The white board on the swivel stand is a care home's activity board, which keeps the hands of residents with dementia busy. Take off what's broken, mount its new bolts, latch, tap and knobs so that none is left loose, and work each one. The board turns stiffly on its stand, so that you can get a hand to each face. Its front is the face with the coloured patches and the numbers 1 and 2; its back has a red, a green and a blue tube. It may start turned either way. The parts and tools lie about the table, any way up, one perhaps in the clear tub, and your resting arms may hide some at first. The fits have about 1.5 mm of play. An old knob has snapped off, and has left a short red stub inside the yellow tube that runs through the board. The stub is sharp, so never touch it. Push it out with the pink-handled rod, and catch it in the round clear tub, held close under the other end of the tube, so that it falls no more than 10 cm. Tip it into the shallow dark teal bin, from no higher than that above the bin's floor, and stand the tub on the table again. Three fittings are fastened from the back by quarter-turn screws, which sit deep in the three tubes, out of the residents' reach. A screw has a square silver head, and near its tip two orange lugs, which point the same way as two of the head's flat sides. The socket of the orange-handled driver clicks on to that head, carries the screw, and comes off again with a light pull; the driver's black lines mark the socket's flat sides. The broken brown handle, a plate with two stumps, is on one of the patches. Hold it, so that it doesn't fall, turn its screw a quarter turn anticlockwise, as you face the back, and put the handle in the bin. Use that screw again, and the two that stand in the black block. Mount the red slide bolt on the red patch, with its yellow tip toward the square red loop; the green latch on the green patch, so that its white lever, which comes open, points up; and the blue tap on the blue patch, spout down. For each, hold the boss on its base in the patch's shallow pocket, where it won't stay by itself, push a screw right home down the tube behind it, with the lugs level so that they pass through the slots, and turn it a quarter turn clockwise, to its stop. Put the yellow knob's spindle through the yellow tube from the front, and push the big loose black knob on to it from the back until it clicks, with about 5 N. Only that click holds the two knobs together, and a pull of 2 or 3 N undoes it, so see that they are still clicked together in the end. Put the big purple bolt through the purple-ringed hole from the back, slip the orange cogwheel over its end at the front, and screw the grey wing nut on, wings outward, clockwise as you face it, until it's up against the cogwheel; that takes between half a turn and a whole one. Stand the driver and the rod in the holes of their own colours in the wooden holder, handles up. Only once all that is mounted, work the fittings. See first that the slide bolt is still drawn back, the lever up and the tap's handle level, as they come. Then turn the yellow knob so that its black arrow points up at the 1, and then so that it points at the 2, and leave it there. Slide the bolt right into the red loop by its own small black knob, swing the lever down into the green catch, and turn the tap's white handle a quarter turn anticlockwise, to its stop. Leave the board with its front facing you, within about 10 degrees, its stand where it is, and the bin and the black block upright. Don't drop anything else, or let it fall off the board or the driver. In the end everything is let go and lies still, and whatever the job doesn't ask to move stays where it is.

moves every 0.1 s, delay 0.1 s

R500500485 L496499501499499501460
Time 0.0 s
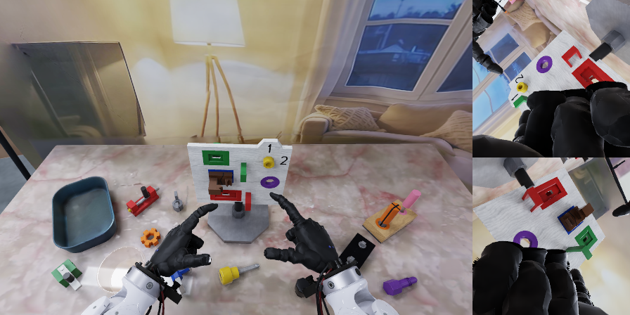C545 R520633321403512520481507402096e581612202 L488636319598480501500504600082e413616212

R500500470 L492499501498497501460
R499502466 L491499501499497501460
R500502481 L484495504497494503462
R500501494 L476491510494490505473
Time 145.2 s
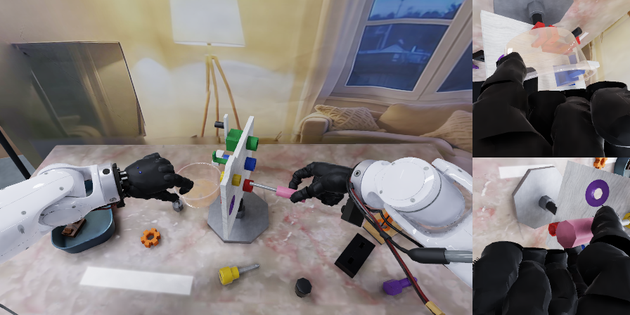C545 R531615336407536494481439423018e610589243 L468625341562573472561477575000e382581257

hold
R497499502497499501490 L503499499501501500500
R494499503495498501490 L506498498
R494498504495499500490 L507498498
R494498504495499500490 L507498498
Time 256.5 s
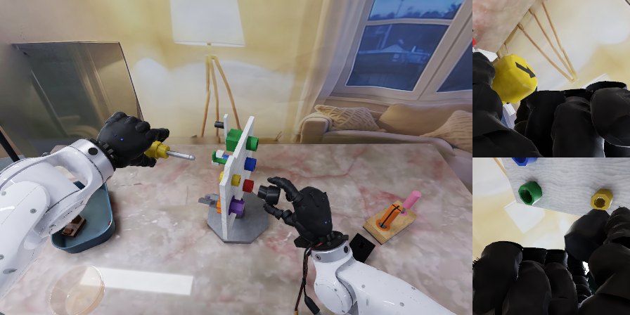C545 R519617337404500528479568429033e596603248 L456601356545584532520456588034e393603243

R501498501e496506494 L518497499502502499490
R501498501e495507493 L519498498502502499490
R502499501 L515498499502502500490
L513497499
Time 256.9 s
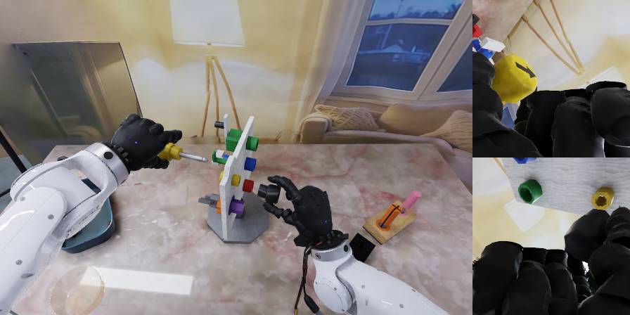C545 R519616337404499528479568430033e596605247 L462602355546583532522454586034e396606244

L509496500502501500490
L508497500
Re496506494 L508497500502501499490
Re495507493 L509497499
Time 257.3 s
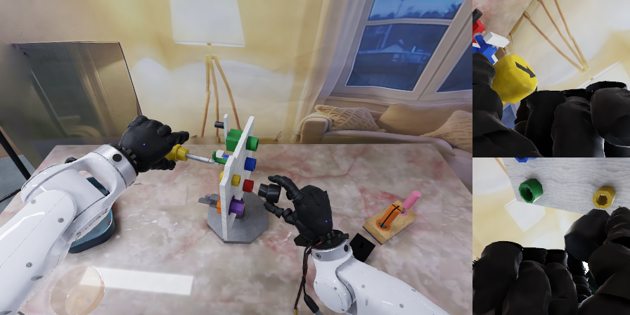C545 R520616337404499528479568430033e595605246 L466602355547582533523453585034e397607245

L508497500
L506497500
L503496500
L501496501
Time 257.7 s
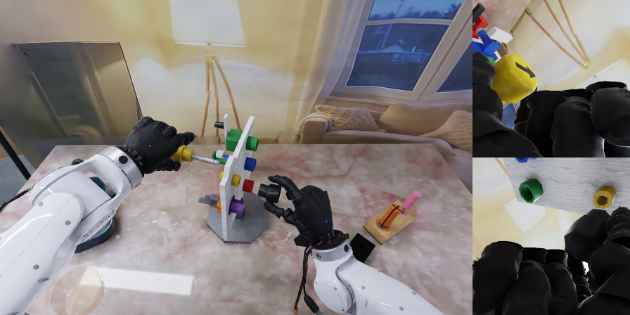C545 R520616337404499528479568430033e595606245 L468602354547582533523453585034e398607245

L501497501
L500497501
L500497501
L500498501
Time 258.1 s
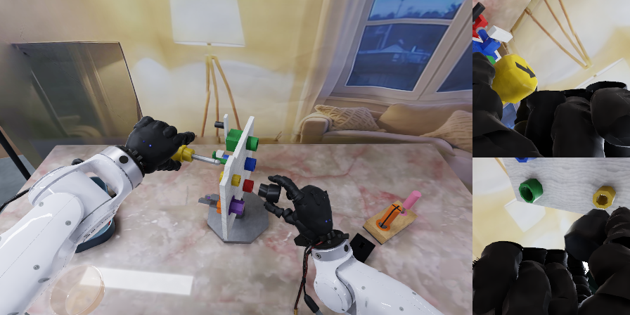C545 R520616337404499528479568430033e595606245 L468601354547582533523453585034e398607245

hold
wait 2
R497500503 L499504501
R494500506 L498510501
R493499507 L497519502500500500490
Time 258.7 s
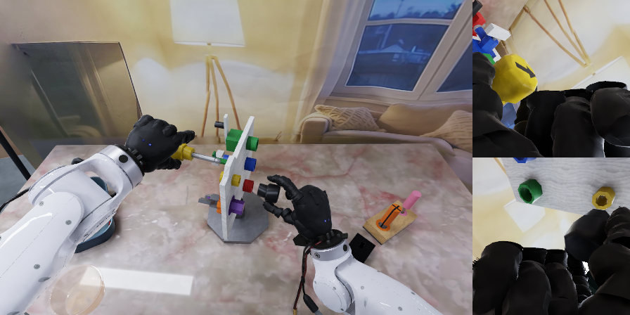C545 R518616338404499528479568430033e593607245 L468602355547581534523451584034e398608244

R493499506 L497524501500499499490
R494500505 L497523501
R496500504e493506499 L499516500
R498501503e494506497 L499512500
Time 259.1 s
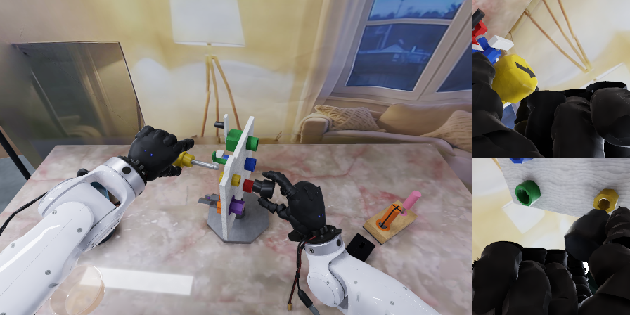C545 R516616340404499527479568430033e591608246 L467609356548581535522450584034e399608242

R500500503 L499511500
R500501502 L499513500
R499501501 L500512500
R499501502 L500511499500499500490
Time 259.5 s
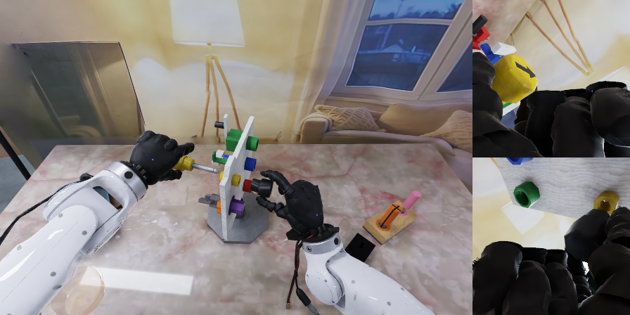C545 R515616340404499528479568430033e590609246 L467612356548581535522450584034e399609241

L500509499
L500508499
L500507499
L500505499
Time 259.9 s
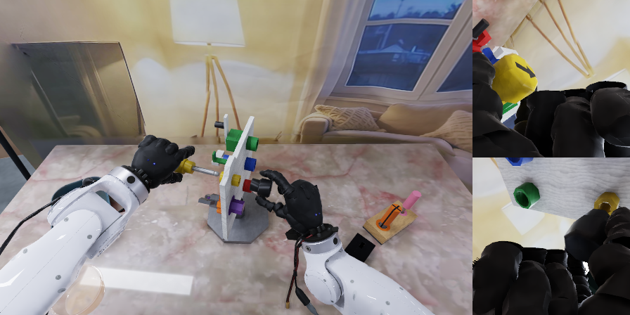C545 R515616341404499528479568430033e590609246 L467614356547580536521450584034e399609241

L501504499
L500503500
L500503500
L500502499
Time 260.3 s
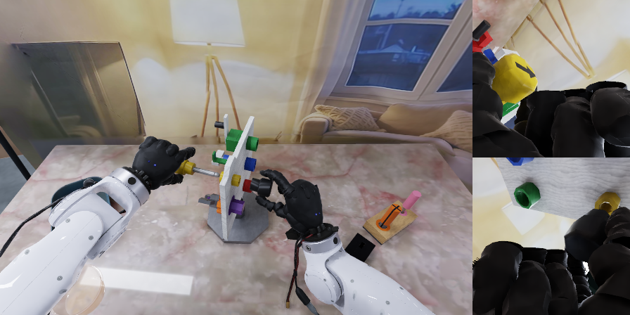C545 R515616341404499528479568430033e590609246 L467615356547580536521450584034e400609241

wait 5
L501501500
L503501499
L504501499
L505501498
L506501498
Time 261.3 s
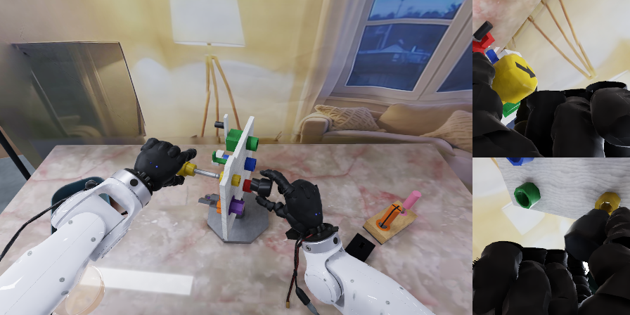C545 R515616341404499528479568430033e590609246 L468615355547581536521450584034e400610241

L508500497
L508500497
L506500498
L505500498
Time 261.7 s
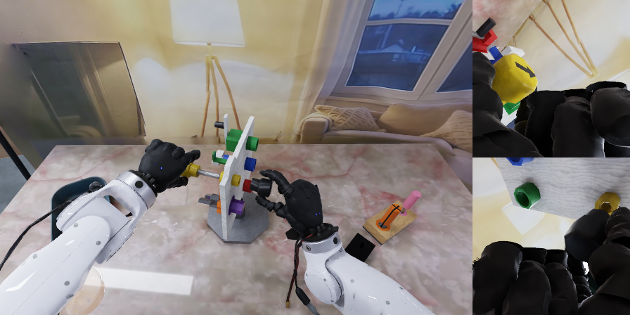C545 R515616341404499528479568430033e590609246 L470615355547580536521450584034e401610241

L507500498
L506500498
L506500498
L506500498
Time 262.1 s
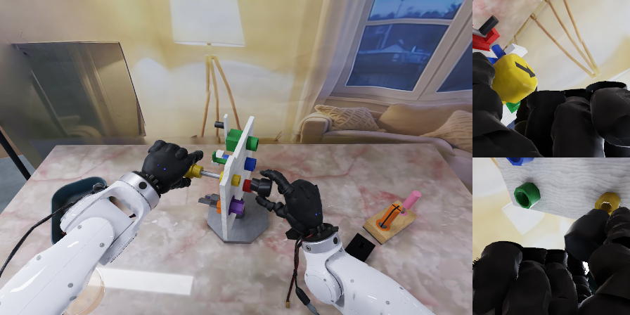C545 R515616341404499528479568430033e590609246 L472615354547580536520450584034e402611241

L506500498
L505500498
L503500499
L502500499
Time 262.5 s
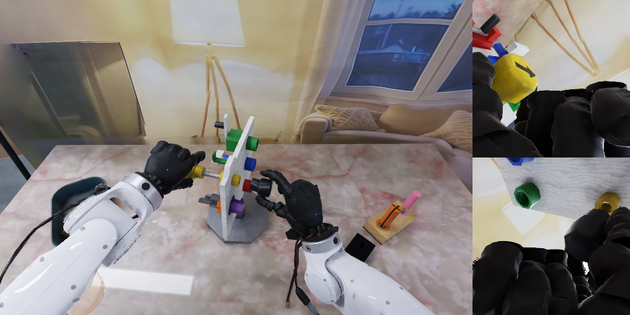C545 R515616341404499528479568430033e590609246 L473615354547581536520450584034e402611241

L502500499
L502500499
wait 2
L502500499
L503500499
L505500499
L506499498
L506499498
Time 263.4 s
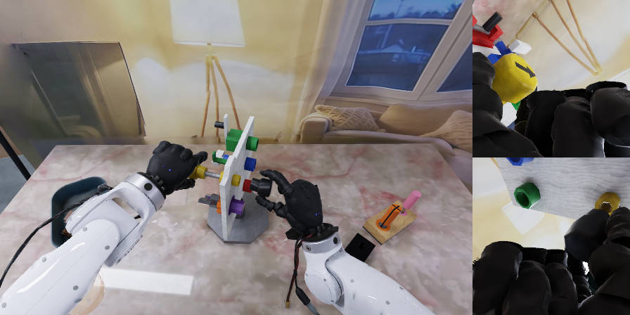C545 R515616341404499528479568430033e590609246 L475615353547581536521451584034e403612241

L507499498
L506500498
L505500498
L506500498
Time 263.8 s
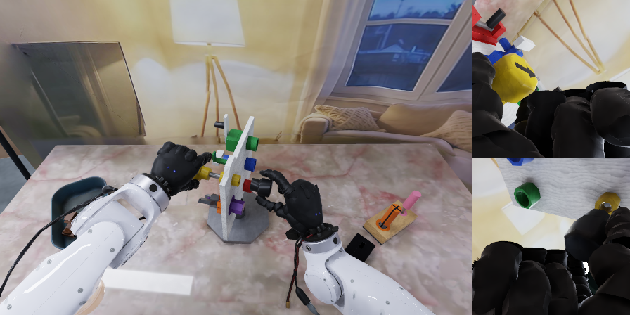C545 R515616341404499528479568430033e590609246 L477615352547581536521450584034e404612241

L506500498
L506500498
L507500498
L507500498
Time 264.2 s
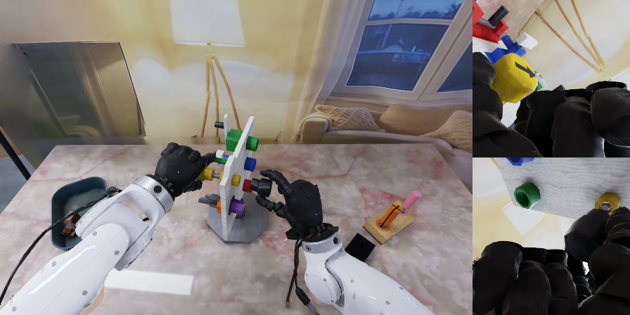C545 R515616341404499528479568430033e590609246 L479615352547581536521450584034e405613242

L506500498
L506500498
L506500498
L506500498
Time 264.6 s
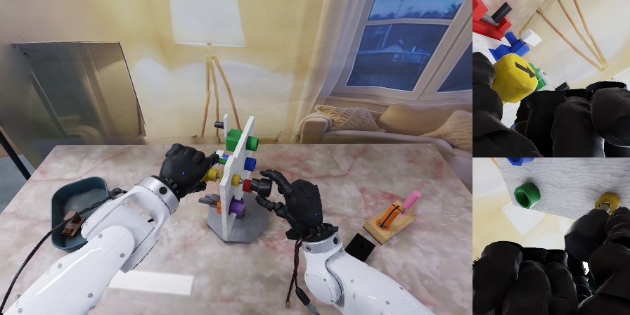C545 R515616341404499528479568430033e590609246 L482615351547581536521450584034e407614242

L507499498
L506499498
L504499498
L502500499
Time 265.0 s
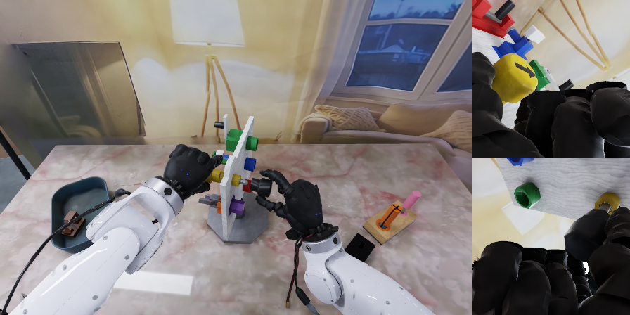C545 R515616341404499528479568430033e590609246 L483615351547581536521451584034e407614242

L502500499
L502499499
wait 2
R499500500
R498500500
R496500501
R495499502
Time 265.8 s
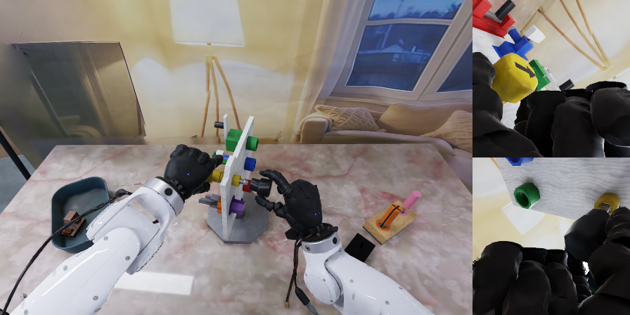C545 R514616341404499528479568430033e589609247 L483615351547581536521451584034e408614242

R494499502500499501490
R493499502
R495500501
R495500501
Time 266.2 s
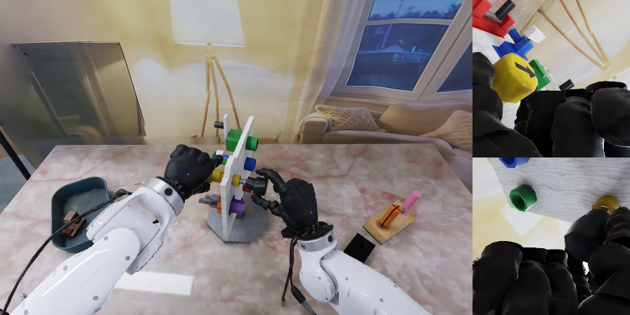C545 R512616342404498527479568430033e588610247 L483615351547581536521451584034e408614242

R494500502
R495500502
R496499501
R496499501e495504497
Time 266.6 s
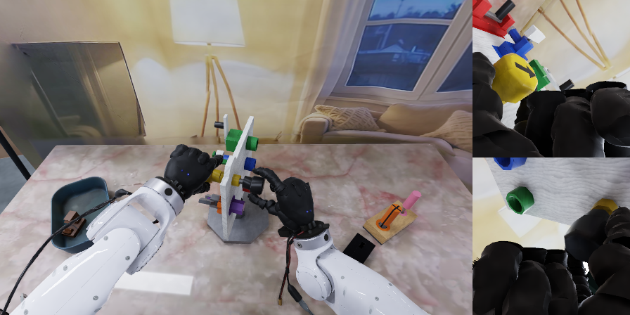C545 R510616343404499527479568430033e586611248 L483615351547581536521451584034e408614242

R495500501e495504497
R497500501
hold
hold
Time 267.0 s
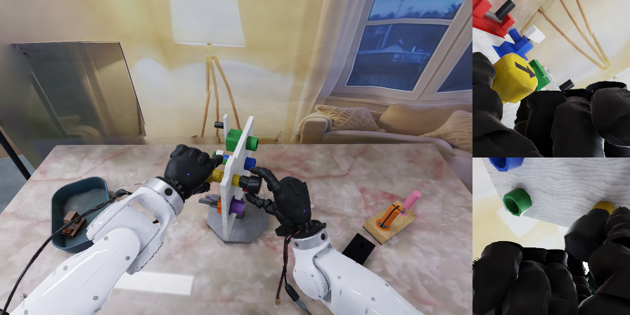C545 R509616343404498527479568430033e585612248 L483615350547581536521451584034e408614242

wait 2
R499500500 L503499500
R497500500 L504500500
R496500501 L504500500
R496500501 L504500500
R496499501 L504500500
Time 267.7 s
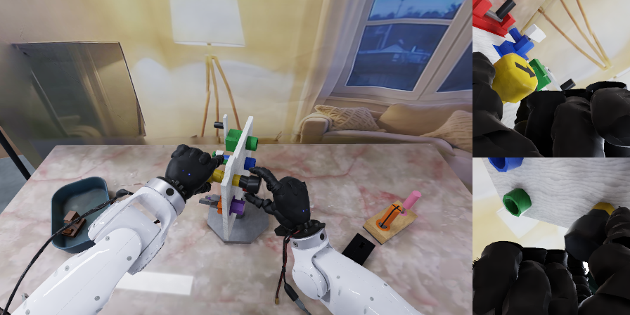C545 R509616343404498528478568430033e585612248 L484615351547581536521451585033e408614243

R497499500 L504499499
R497499500 L504499499
R496499500 L503499499
R496500500 L503499499
R497500500 L503499499
R497499500 L504499499
R496499500 L504499499
R496499500499500499531 L503499499500501499530
R497500500499500499531 L503499499500501499530
R497499500500499500526 L504499499500501499524
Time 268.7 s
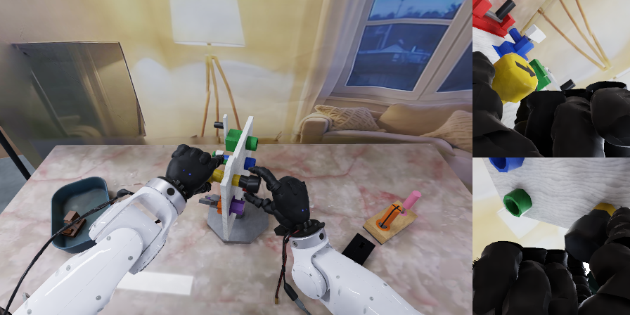C545 R508616343404499527479567429057e585612248 L485615350548581535521451584057e408614243

hold
L498500501
hold
hold
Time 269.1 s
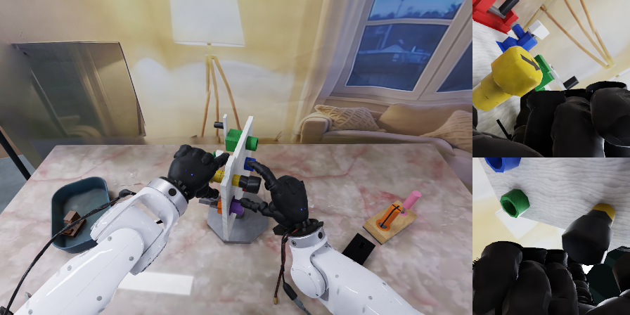C545 R508616343404499527479568429059e585612248 L485615350548580535521451584058e408614243

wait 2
R503501499 L498499500
R505500498 L496497499
R513500496 L493491497
R518500495 L491487494
R515500498 L493490496
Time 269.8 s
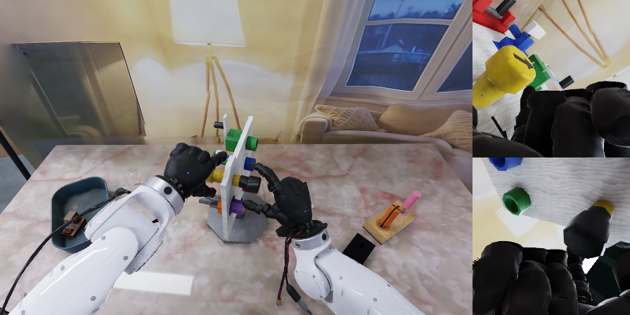C545 R512616342404499527480568429059e587611247 L482611349548580536521450584058e407614242

R512500498 L495491496
R512499497 L495492495
R513500497 L494490495
R511499498 L495493496
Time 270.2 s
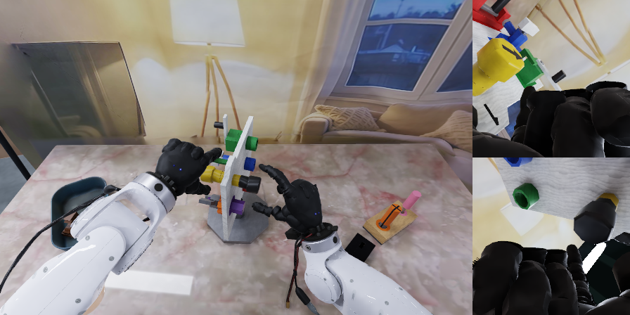C545 R516616340404499527480568429059e590609245 L480608348548580535521450584058e405613241

R509499499 L496494497
R509499499 L497495496
R509499499e501501492 L497494496
R509499499e501502492 L497494496
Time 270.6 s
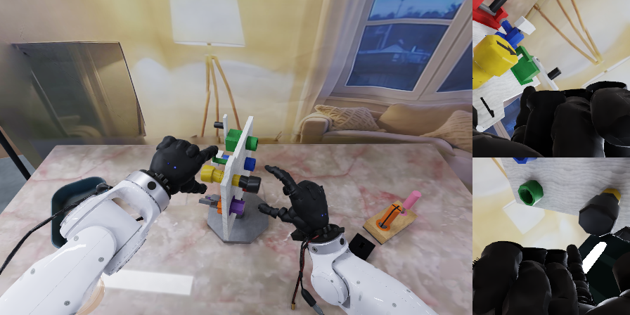C545 R519616340404499527480568429059e591609244 L479606347548580535521450584058e403612241

R507500499 L497495498
R503500499 L499498499
hold
hold
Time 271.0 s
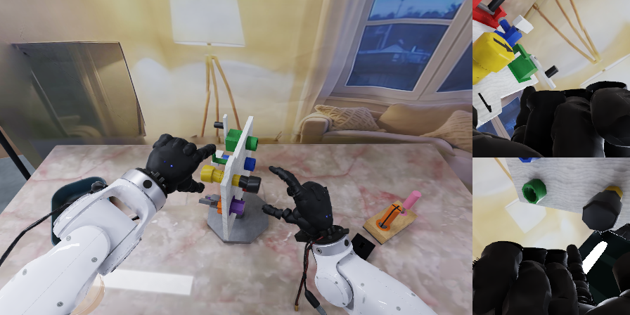C545 R521616340404499527479568429059e591609242 L478605346548580535521451584058e403611241

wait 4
L500500500498501499500
L500501500497501498500
L498500503494501496500
L499501503490501495500
L498499506487501494500
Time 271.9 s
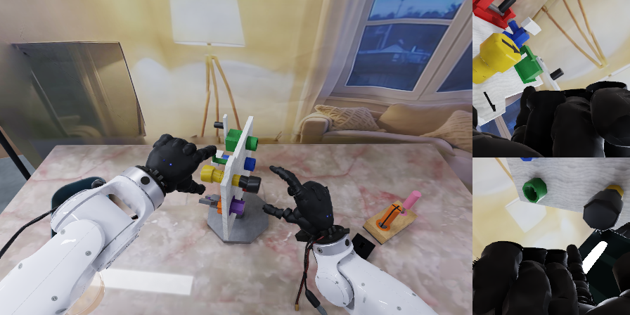C545 R521616340404499527479568429059e591609242 L479606346552581526520458588058e403611242

L499499506486502492500
L497498507486502492500
L497499507485502492500
L497499507485502492500
